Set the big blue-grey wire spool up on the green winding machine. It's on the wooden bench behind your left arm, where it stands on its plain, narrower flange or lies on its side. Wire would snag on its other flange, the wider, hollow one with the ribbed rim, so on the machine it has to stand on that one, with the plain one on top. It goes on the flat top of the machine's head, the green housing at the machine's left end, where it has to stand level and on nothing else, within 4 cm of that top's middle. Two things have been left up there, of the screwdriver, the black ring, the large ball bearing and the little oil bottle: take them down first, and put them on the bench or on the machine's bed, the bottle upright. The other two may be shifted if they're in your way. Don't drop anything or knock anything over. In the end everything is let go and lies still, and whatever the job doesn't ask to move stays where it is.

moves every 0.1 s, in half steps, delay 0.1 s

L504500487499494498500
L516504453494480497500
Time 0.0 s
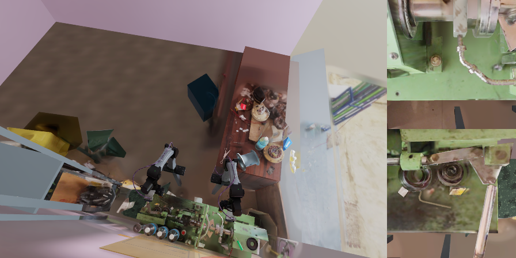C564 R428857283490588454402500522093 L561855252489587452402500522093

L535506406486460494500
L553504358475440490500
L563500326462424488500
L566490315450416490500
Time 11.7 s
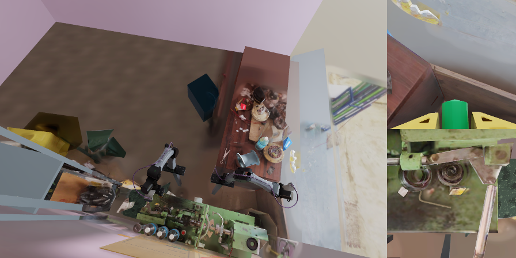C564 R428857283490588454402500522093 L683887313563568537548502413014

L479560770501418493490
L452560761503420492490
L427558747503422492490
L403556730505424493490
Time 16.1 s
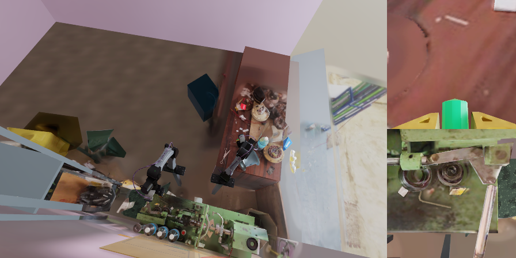C564 R428857283490588454402500522093 L614950430470563572593502537014

L516510519500504496490
L516506519500504496490
L513510516500504496490
L511510512498504496490
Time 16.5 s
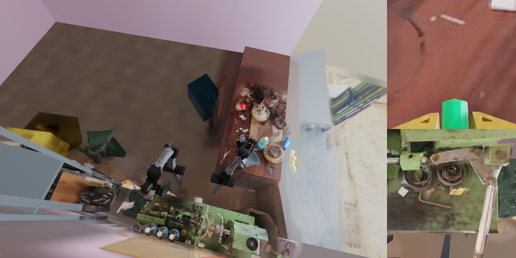C564 R428857283490588454402500522093 L615951432471562573593501537014

L510512511496506497490
L509512509495506498490
L509512509495506498490
L508512507495504498490
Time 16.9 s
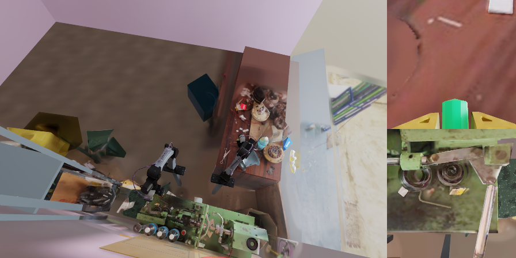C564 R428857283490588454402500522093 L615951432471561573593500537014

L508512507495504498490
L507512505495504498490
L504512500495504498490
L503512496495504498490
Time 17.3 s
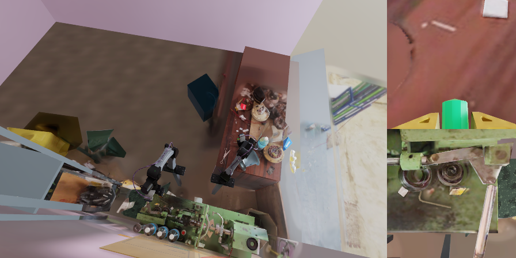C564 R428857283490588454402500522093 L616951433472561574593500536014

L502510495495504498490
L502510495495502498490
L502510495
L499510494
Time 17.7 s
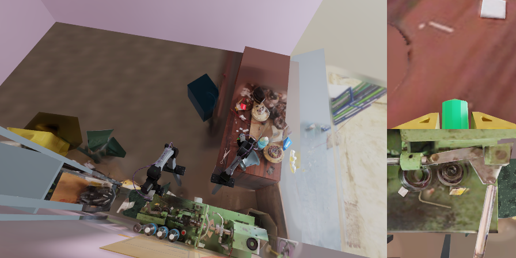C564 R428857283490588454402500522093 L616951434472562574593499536014

L499510494496502500530
L499510494496502500530
L499506494496500502523
L496506493
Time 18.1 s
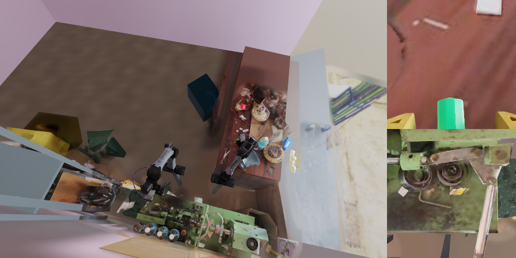C564 R428857283490588454402500522093 L617951434474562574594498535042

L494506492
L494506492
L495494494
L497480495
L497456486497506504500
L498430479496512502500
L499406460498524501500
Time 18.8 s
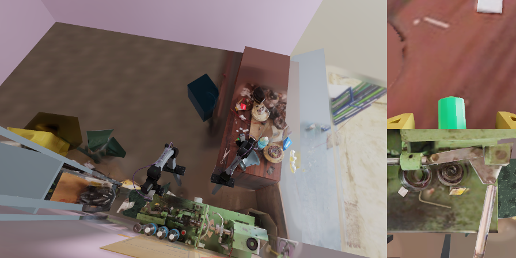C564 R428857283490588454402500522093 L616951432474565572594501533043

L507380453504536498500
L518362457511544494500
L528354463513548491500
L534356466516552487500
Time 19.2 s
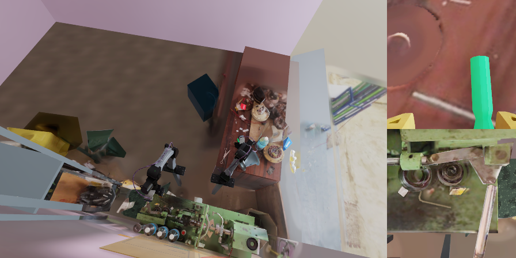C564 R428857283490588454402500522093 L612941420483570570598507517043

L538360465516554487500
L536378470517546489500
L534396478517538489500
L528424488514526493500
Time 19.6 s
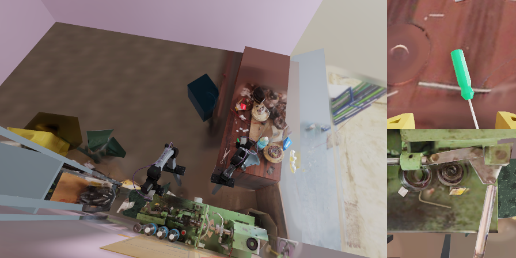C564 R428857283490588454402500522093 L615927415501569572600503496043

L520446492511518494500
L517454498512510494500
L516454501512508494500
L515452503514506493500
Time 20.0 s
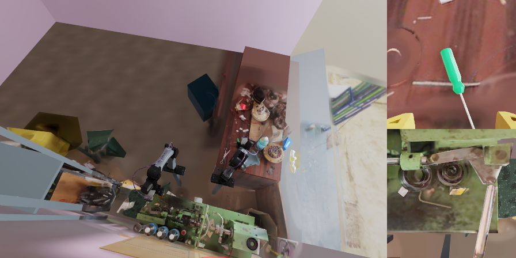C564 R428857283490588454402500522093 L615927413504570571599503490043

L516450505516504492500
L514452506515504490500
L513460507513502491500
L509472509510500493500
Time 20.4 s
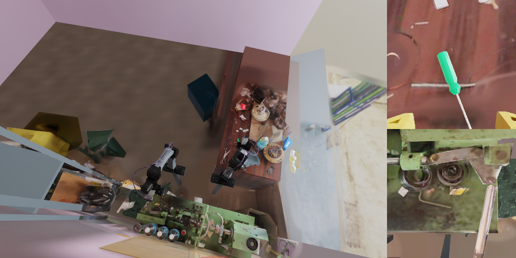C564 R428857283490588454402500522093 L616922413507568573599502488043

L507486510507500496500
L504492507
L503494505
L501498502
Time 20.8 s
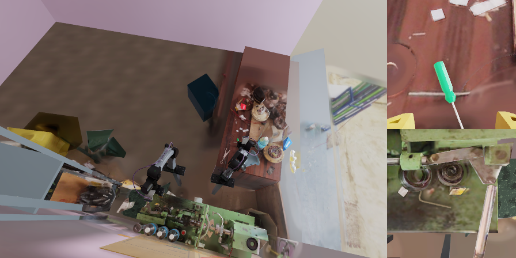C564 R428857283490588454402500522093 L617920414509566575599501488043

L499500503
hold
hold
hold
